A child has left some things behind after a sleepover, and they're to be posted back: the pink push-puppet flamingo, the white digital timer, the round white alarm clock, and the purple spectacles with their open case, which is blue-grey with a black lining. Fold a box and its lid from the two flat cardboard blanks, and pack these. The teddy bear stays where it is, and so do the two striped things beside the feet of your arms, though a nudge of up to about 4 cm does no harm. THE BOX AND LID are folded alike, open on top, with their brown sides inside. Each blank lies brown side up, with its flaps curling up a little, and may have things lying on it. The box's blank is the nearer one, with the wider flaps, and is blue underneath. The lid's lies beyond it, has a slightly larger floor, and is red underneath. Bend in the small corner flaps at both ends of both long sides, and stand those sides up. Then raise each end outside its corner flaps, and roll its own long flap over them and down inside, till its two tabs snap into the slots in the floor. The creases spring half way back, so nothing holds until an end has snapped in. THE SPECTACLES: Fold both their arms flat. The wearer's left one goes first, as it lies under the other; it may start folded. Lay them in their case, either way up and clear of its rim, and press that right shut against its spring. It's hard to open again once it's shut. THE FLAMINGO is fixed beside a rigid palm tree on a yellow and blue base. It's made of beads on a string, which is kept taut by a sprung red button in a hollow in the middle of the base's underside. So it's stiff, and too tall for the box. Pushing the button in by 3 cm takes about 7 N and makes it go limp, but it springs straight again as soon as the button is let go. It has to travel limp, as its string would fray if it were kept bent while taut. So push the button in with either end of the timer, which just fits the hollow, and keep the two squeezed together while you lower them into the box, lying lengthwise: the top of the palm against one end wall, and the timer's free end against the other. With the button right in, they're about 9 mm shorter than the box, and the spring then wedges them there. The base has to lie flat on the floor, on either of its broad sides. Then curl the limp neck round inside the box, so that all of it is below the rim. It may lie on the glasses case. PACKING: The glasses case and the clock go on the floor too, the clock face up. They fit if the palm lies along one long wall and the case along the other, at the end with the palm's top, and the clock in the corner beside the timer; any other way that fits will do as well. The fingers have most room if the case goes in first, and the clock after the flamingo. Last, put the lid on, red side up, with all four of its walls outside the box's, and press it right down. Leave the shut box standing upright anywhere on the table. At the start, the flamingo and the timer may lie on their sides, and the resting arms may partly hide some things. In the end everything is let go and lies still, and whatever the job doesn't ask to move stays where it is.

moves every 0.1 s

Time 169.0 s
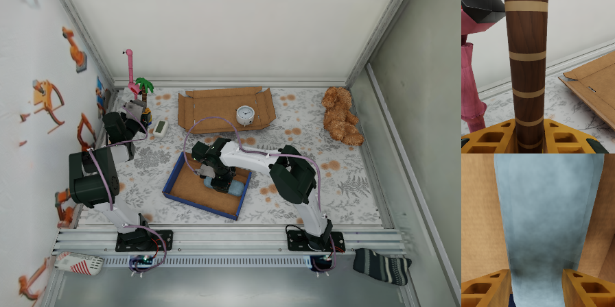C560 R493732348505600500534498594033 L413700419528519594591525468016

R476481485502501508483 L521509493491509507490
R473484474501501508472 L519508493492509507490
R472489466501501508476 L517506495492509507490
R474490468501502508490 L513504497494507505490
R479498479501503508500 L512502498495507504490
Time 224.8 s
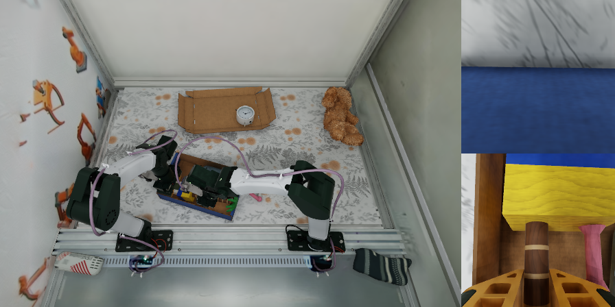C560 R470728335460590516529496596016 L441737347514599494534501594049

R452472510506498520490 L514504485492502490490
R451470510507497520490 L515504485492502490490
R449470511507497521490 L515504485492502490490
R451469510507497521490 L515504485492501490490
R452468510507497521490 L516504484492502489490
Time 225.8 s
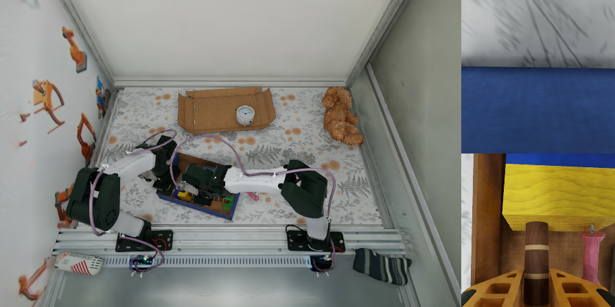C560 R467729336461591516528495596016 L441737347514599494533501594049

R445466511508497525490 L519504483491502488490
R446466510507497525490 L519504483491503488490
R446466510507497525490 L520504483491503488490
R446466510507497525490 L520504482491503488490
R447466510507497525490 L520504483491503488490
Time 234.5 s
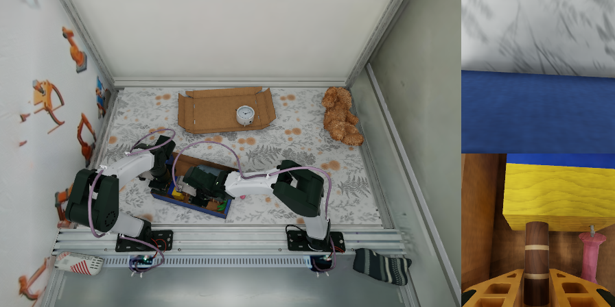C560 R460734339447583519527495596016 L434736348500600498528502596049

R458462511509496531490 L534494495499506489490
R458460511509496532490 L534495495499506489490
R459460511509496531490 L534495495498506487490
R459459511509497529490 L535495495498506486490
R459459511509497528490 L535495494497506485490
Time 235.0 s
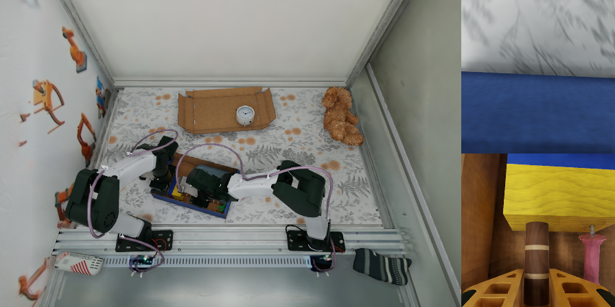C560 R460734339443580520527496596016 L434736348495600500529501596049

R459458511509497527490 L535495494497506485490
R459458511508497527490 L535495494497506484490
R459457511508497526490 L535496494497506484490
R459457511508497526490 L535495494497506484490
R459457511508497526490 L535495494497506484490
R461462510508497526490 L535496494497505485490
R464467509508497526490 L534497494497505486490
R466471509508497526490 L534497494498505487490
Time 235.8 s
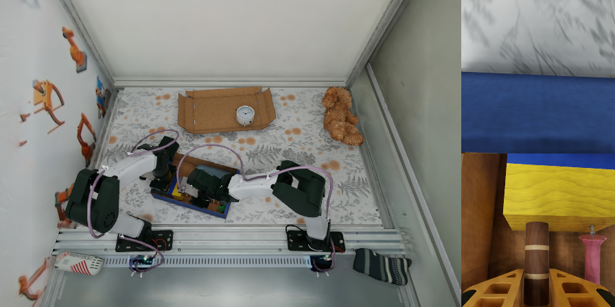C560 R460735339442579520527495596016 L433736348493600501529501596049

R468474508507497525490 L534498494498505487490
R470477507507497524490 L533499494497505487490
R472480506506497522490 L533500494497505488490
R480487505504497517490 L528500494498504490490
R487494503503498513490 L523500495498504491490
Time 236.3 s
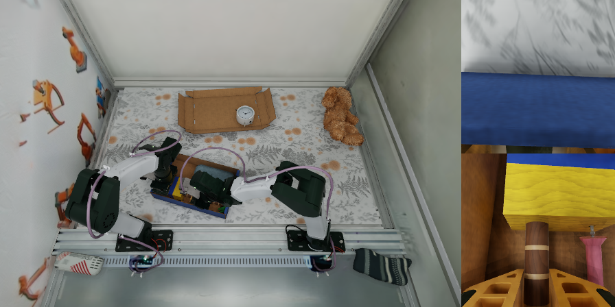C560 R460736339438575522528495596016 L433736348490599502529501596049

R493500501502498509490 L520501496498503492490
R498505500501498506490 L518501496498503493490
R502509499500499504490 L515501496498503495490
R502509499500498503490 L515501496498503495490
R505512497499498501490 L514501497498503495490
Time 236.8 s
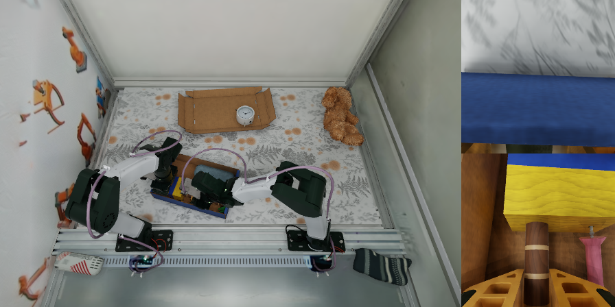C560 R460736339436574522528495596016 L433736348489599503529501596049

R508514496 L512501497498503496490
R510516496499499499490 L511501497498503497490
R512518495498499497490 L510501497499503497490
R514520495498499496490 L509501497499503498490
R517522494497499495490 L507501498499503499490
R518523494497499494490 L506501498
R518523494497499494490 L507501498
R518523494497499494490 L507501498
R518523494497499494490 L507501498
R518523494497499494490 L507501498
R518523494497499494490 L507501498
R518523494497499494490 L507501498
R518523494497499494490 L507501498
R518523494497499494490 L507501498
R511517496498499496490 L506501498499502499490
R505510498499499499490 L505500499499501498490
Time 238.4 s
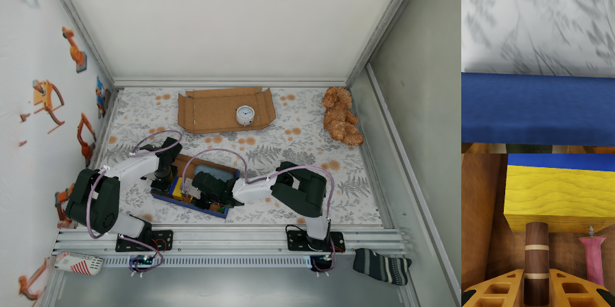C560 R460736339435573523528495596016 L433736349489599503529501596049

R501506499500500500490 L504500499499500498514
R497502500500500501490 L503500499499500497510
R498502501500500501507 L503500499499500497508
R499503502 L503500498
R499503503 L503500498
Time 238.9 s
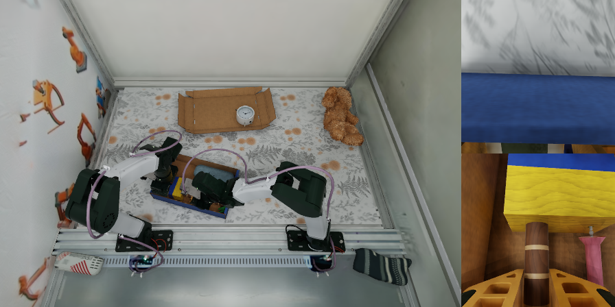C560 R460736339435573522528495596017 L433736349489599503529500596058

R498503502 L503500498
R499503503 L503500498
R499503503500501501514 L503500498
R499503503500501501508 L504500498
R499503502 L502500499
R503506500
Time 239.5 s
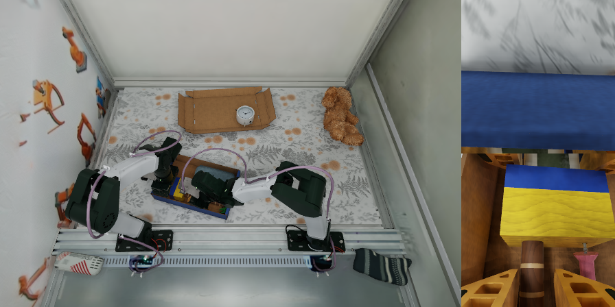C560 R458734340433571523528494596025 L435736348493600501529501596058

R505509500 L498499502
R506510500498501497500 L498499502
R506510500498501497500 L497499502
R511491498498501497500 L497484502
R517473496498501497500 L496469502
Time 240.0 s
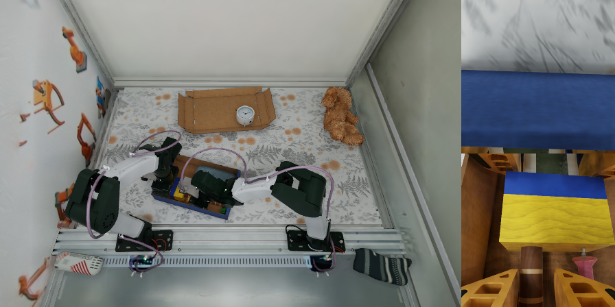C560 R458734340433571523527494596025 L436735347495600500529502596057

R523456494498501497500 L495455502502500503500
R525439494 L493448503503500504500
R523437494 L491446501501500505500
R524446494498501496500 L490445498500500505500
R527457493496501493500 L490444497500500506500
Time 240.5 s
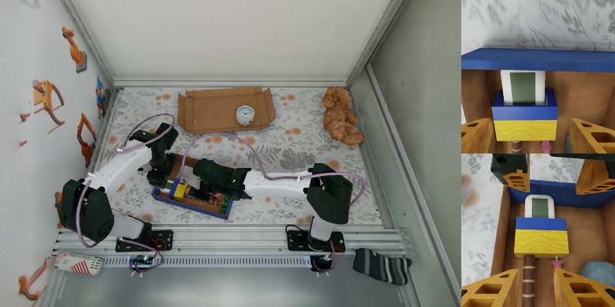C560 R460709339429566525528494596025 L437716349497600502529499596057

R529463492496501491500 L489443495500500506500
R534477506498500489500 L494459498499507505495
R538489520501500488500 L499476501499513505495
R539502525501500487500 L501491502498516505500
R539506528502499487500 L505496506499519504495
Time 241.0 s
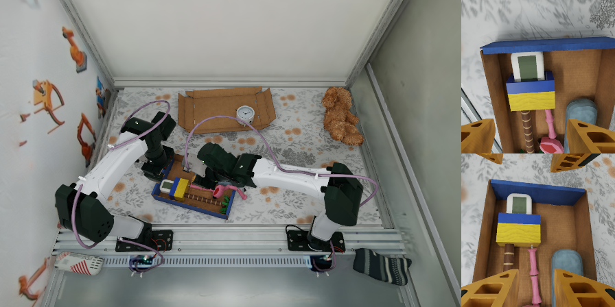C560 R468700346435571528528488595025 L438703349498600500538500593052

R536503526503497488500 L507497512500520503495
R531500522503497490500 L507496514502519503500
R531499525503497490500 L509496515502520502495
R532500526503496490500 L510496516502521502495
R530502523502497490500 L509496516502520502500
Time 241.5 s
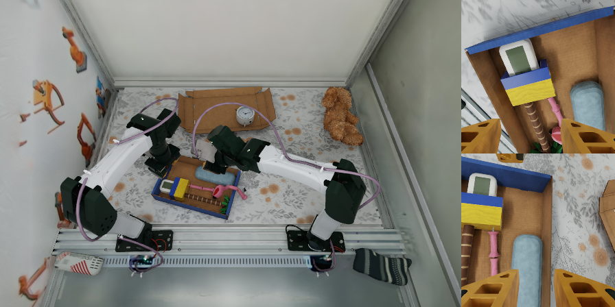C560 R477696359441573533525478594025 L442703351500600499557501582044

R531506524502497489500 L509497516502520502495
R531508524502496488500 L510497516503521502495
R529510522501497489500 L509497516503520502500
R530513525500497488504 L510497516503521502495
R530514525500497487500 L510497517503521501495
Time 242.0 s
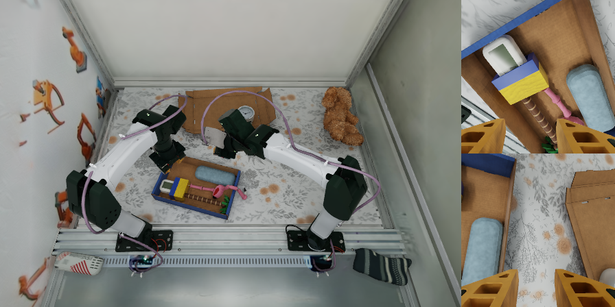C560 R485693372446574540521467592027 L446702353503600498574500567036

R527514522499497488500 L510497516503519501500
R529513523500497488500 L510497516503520501495
R530513524500497488500 L511497517503522502495
R527513521499497489500 L510497516503520502500
R520525521499498489500 L509498513503520503500
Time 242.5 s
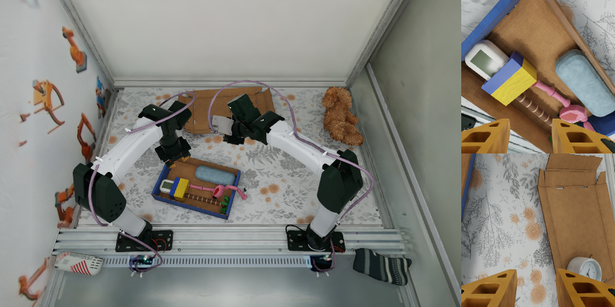C560 R493692386452575545516457589028 L451701356505600497587497549031

R512537519499497489500 L507499509503520503500
R507544518499498489500 L506499508503519503500
R506544525502499490500 L507499508503519503500
R506540530504500492500 L507499509504520503500
R507536530505500493500 L507500509504519504500
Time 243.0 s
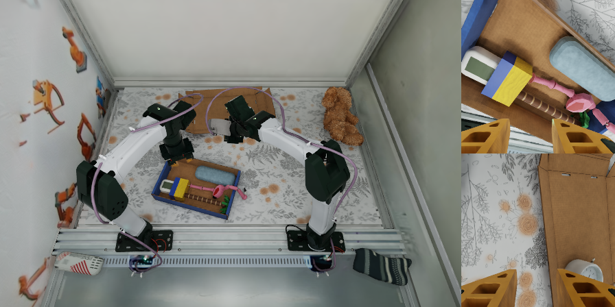C560 R493706394458579544506454589028 L454701356506600496596496529031

R507537531505501492500 L507500509504520504500
R506536531506501492500 L507500509504519503500
R505533530505501493500 L506500509504519503500
R507524522504501495500 L504499510504514503500
R508519520503502495500 L504499510504512503500
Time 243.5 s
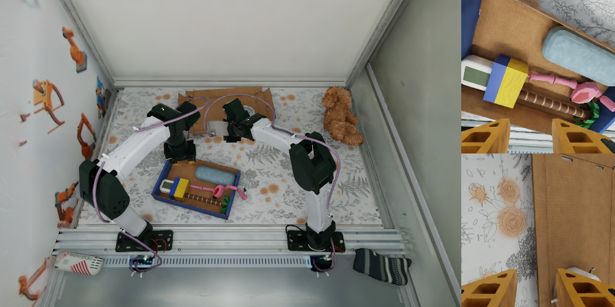C560 R492717404462579549501448585028 L457701356505600495599495510031

R508517518503502496500 L504500510504511503500
R507520517502502496500 L504500509504511504500
R509523513500502495500 L504500510504510504500
R510521511500503495500 L503500510504508503500
R509517510500503496500 L502500511504507503500
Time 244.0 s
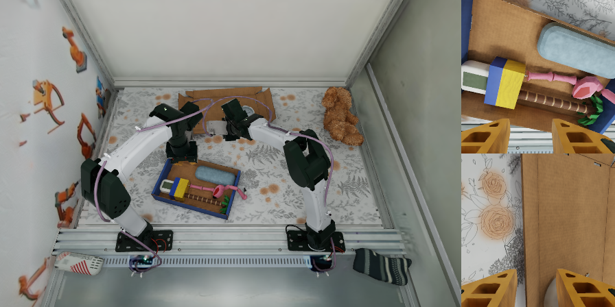C560 R492720409464578552498444583028 L458701355505600495600495501031

R510516509500503497500 L502500511504506503500
R509516509499503497500 L502500511504506503500
R510518509499503497500 L502500510504506503500
R510517507498503497500 L502500510504506503500
R511515504498503497500 L502500510504505503500
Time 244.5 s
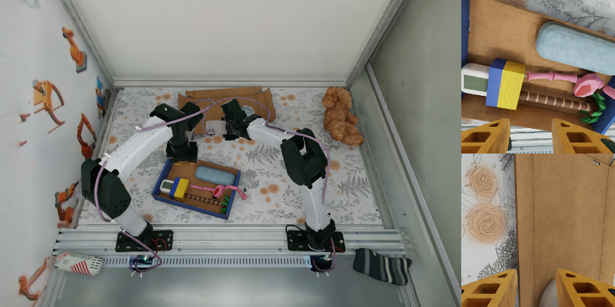C560 R491722411465577554497442581028 L458701355505600495600495496031

R511513503498503497500 L502500511504504503500
R511512502498503497500 L502500511504503503500
R511512502497503498500 L501500511504502503500
R511512501497503498500 L501500511504502503500
R510513501497503498500 L501500511504502503500
R510513500497503498500 L501500511504502503500
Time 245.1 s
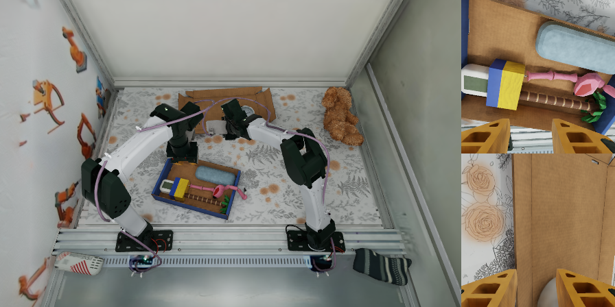C560 R491722412465576554496441581028 L458701355505600495600495495031

R510513500497503498500 L501500511504502503500
R510513500496503498500 L501500511504502503500
R511513500496503498500 L501500509504502503500
R511513500496503497500 L500500507504501503500
R511514499496504497500 L498500506503501503500
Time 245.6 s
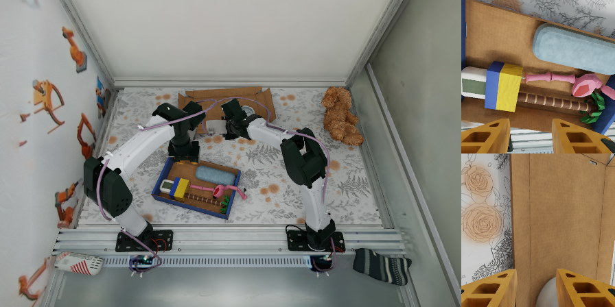C560 R491722412465576555497440580028 L460701356505600495600495493031

R511514499496504497500 L497500507503500502500
R511516498496503497500 L497500507503500502500
R511516498496503497500 L497500506503500502500
R511515498495503497500 L497500506503499502500
R511516498495503497500 L497500506503499502500
R511516498495503497500 L497500506503499502500
R511516498495503497500 L497500506503499502500
R511516498495503497500 L497500506503499502500
R511516498495503497500 L497500506503499502500
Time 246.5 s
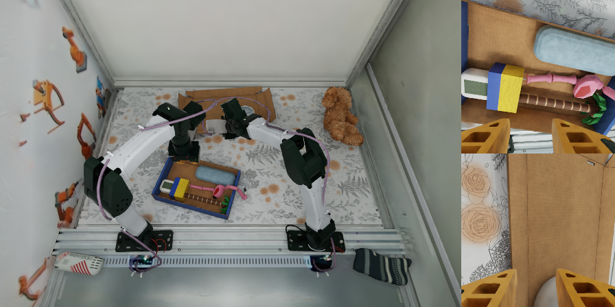C560 R491721413465576555497440580028 L459701356503600496600496493031

R512516497495503497500 L498500505
R512516497495503497500 L499500504
R511515497495503497500 L500500504
R510514496496503498500 L501500504
R510514496496503498500 L501500503
R510514496496503498500 L501500503
R509515496497503498500 L508501500501507499500
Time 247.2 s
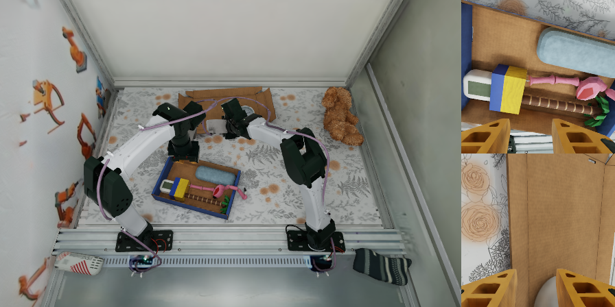C560 R492722413465576555497440580028 L459701357502600497600498492031

R509517497498503498500 L516502497502514499500
R509518497499503498500 L523503494502521499500
R508518497500502498500 L525504494502524499500
R506517497500502499500 L525504495502524499500
R505515498501502499500 L524503495502525499500
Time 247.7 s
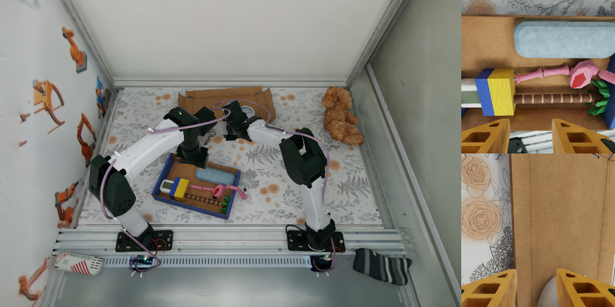C560 R492724413466575557497439579028 L467703353501600497594498467031

R504515498502502499500 L525503495503525499500
R504515497502502499500 L525503494503525498500
R503516496502501499500 L524503494502525498500
R502514497502501499500 L524503495502525498500
R502514497503501499500 L525503495502526498500
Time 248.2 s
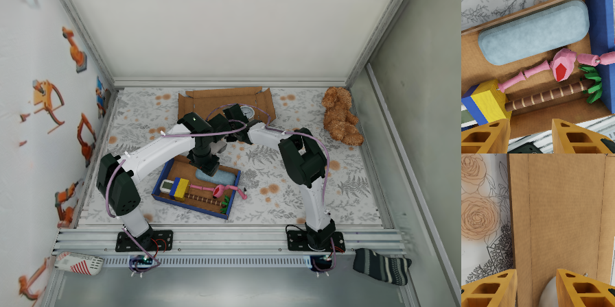C560 R493726414466572560499436577028 L475704349501600497580498440031

R502514497503500499500 L526504494502526498500
R503515496502500498500 L526504493502526498500
R501515496502500498500 L526503493502526498500
R500514496503500499500 L526503493502526498500
R500516495 L526503493502525498500
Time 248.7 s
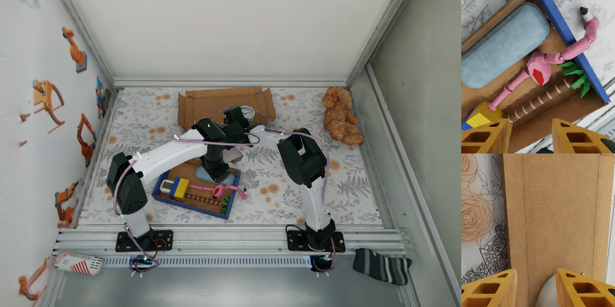C560 R494727415467569564500432573028 L485705345501600498556498417031

R500517494502500498500 L525506495502525499500
R499515494503500498500 L524508496502526499500
R500514493 L523509497502526499500
R500512493 L522509498502527498500
R500511494 L517506500501519498500
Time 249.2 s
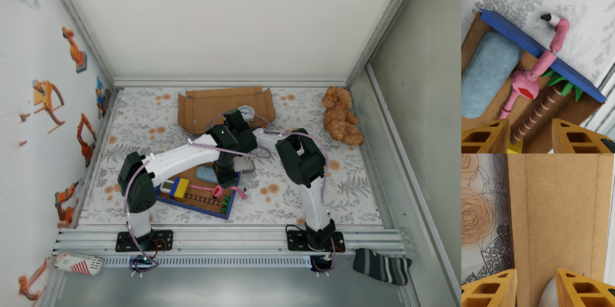C560 R494728415467567567500429571028 L492708342500600498528498404031

R500511494 L511503501501512498500
R501512493 L507501502501506498500
R501512493 L505500501501503498500
R501512493 L505500501
R501512492 L505500501
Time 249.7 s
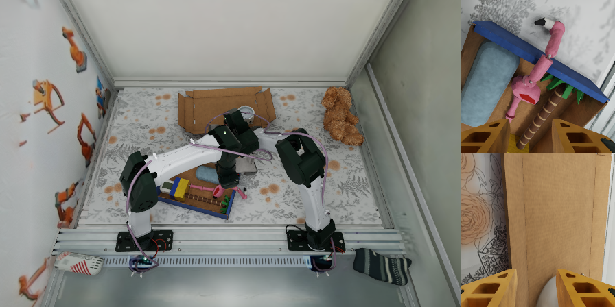C560 R493728416467566567500429570028 L494708342501600499522498402031

R501513492 L504500501
R501513492 L504500501
R501513492 L504500501
R501513492 L504500501
R501513492 L504500501
R501511493 L504500501
R500507496 L503500500
R501503498
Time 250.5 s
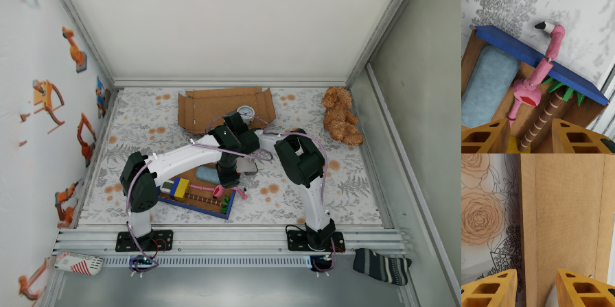C560 R493730414467567566499430571028 L494708342502600499521499402031

R501503498
R501503498
R501503498
R501503498
R501503498
R501503498
R500502499
hold
